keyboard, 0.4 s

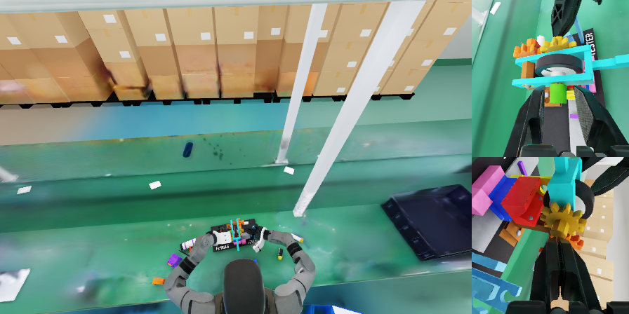R 42 1014 383, -87 34 35, -32 -94 11, 0. L -41 997 359, 66 61 45, 16 46 -87, 28. Camera 1129, -1 75 66, 100 1 0

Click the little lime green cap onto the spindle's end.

R> a2 r1 s1 L> a14 r30 s4 k2 q2 l2 x28
